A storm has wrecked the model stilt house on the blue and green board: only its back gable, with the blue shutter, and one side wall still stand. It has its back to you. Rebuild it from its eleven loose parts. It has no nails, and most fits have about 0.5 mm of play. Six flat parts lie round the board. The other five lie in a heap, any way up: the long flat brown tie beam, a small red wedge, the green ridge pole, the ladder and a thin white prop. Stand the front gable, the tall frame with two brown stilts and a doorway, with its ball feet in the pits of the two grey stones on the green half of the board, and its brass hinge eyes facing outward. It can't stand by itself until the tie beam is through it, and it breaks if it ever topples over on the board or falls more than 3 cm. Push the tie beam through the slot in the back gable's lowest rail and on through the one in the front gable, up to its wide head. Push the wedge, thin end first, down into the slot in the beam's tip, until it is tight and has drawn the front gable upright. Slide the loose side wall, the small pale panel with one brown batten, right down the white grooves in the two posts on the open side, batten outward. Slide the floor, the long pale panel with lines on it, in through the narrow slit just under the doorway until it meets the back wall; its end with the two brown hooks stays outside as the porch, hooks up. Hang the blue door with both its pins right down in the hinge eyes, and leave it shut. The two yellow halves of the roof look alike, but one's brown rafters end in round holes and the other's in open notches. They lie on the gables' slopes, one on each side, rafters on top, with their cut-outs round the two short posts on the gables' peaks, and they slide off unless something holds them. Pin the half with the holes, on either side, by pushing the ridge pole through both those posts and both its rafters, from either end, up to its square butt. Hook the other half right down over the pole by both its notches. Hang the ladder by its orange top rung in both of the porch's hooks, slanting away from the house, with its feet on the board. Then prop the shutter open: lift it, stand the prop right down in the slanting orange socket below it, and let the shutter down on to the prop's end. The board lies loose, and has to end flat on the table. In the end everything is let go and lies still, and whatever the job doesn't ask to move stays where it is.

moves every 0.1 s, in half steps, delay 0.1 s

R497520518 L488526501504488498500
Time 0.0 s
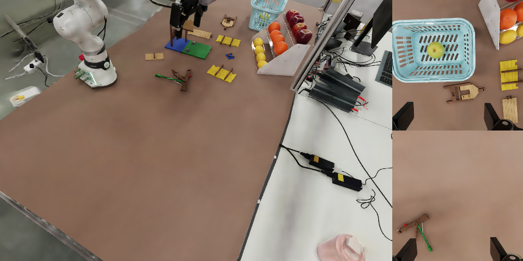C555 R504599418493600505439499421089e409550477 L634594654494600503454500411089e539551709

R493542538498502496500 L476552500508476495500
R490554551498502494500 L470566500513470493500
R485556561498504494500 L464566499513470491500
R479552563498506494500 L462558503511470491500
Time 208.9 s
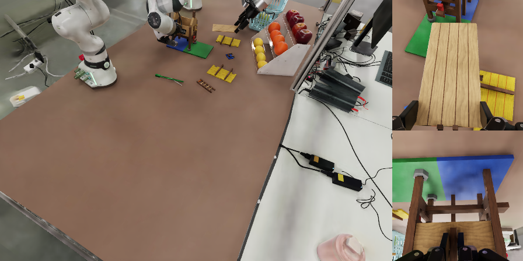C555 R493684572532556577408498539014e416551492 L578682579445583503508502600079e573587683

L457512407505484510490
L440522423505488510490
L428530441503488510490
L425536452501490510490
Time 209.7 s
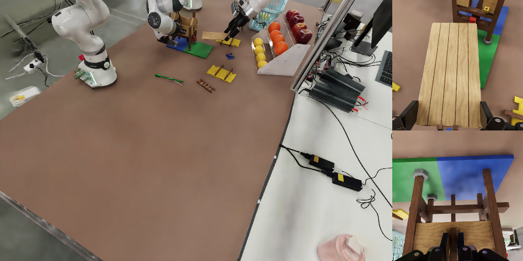C555 R493684573532556577408498539014e416551492 L561688565443582502504500600079e570592674

L470512504502492506490
L473502506502492506490
L481496507502492506490
L483494507502492504490
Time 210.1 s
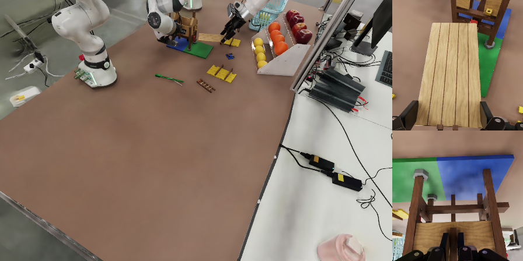C555 R493684573532556577408498539014e416551492 L556690566442582502504500600079e570592674

L483494507502492504490
L484494505502492504490
L481496507502492504490
L481496507502492504490
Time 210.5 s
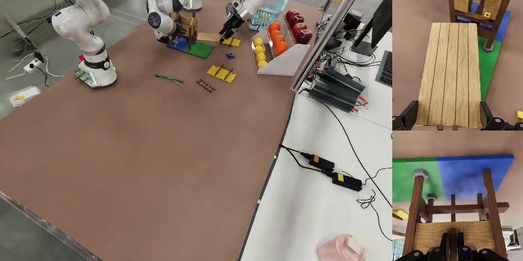C555 R493684573532556577408498539014e416551492 L554690567442582502503500600079e569590675

L483496507502494504490
L486494505500494504490
L490494501500492504490
L492494499500492504490
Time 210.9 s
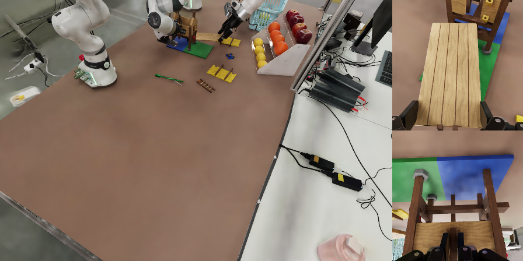C555 R493684573532556577408498539014e416551492 L552690568442582502503500600079e569589676

L494494500502492504490
L496494498502494506490
L496494498502494506490
L498496498502494504490
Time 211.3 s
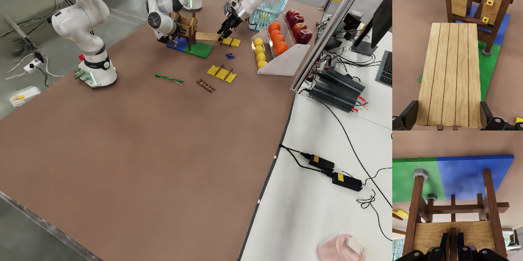C555 R493684573532556577408498539014e416551492 L551690568442581501502500600079e569588677

hold
hold
hold
hold
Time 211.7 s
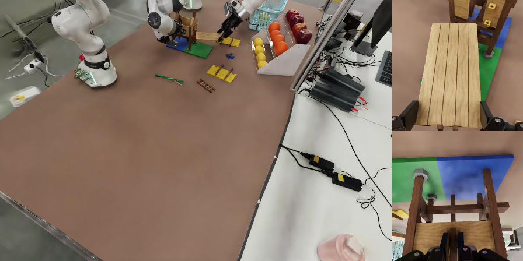C555 R493684573532556577408498539014e416551492 L551690568441580500500499600079e569588677

hold
L496498500
L492496499
L490496501
L488498503
L488498505
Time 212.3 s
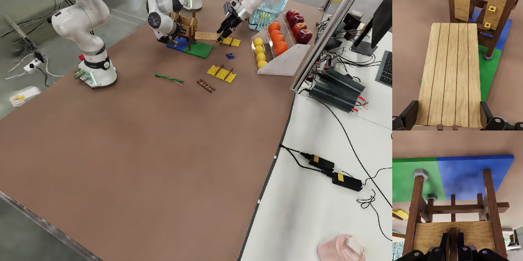C555 R493684573532556577408498539014e416551492 L550689568440580501500499600079e569588677

L489498507
L489498507
L491498507
L493498508
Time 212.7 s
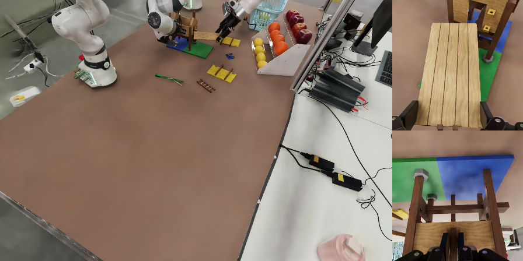C555 R493684573532556577408498539014e416551492 L548690569440580501500499600079e569587677

L493496508
L496498506
L498500506
L498504504
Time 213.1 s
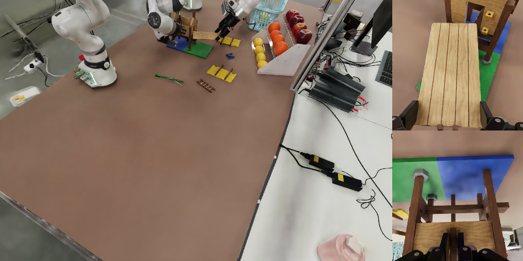C555 R493684573532556577408498539014e416551492 L547690570440580501500499600079e569586678

L500506502
L500508502
L502510500
L502510500
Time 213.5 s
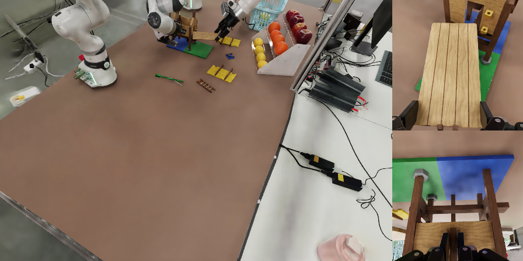C555 R493684573532556577408498539014e416551492 L547690570440580501500499600079e569586678

L502510498
L502512498
L502512498
L502512498
L502510498
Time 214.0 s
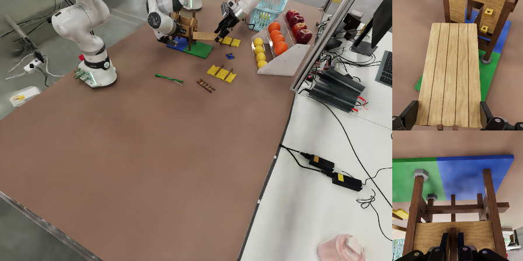C555 R493684573532556577408498539014e416551492 L547691570441580500500499600079e569586678

L502510496
L502508496
L502506496
L500506496
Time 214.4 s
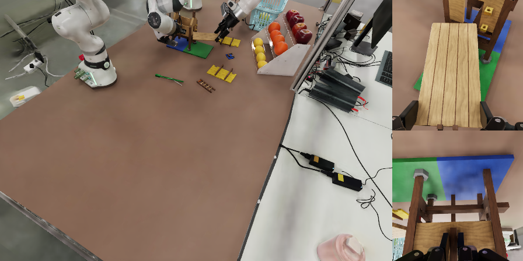C555 R493684573532556577408498539014e416551492 L547692570441580500499499600079e569586678

L500504496
L500504496
L502502496
L502502496
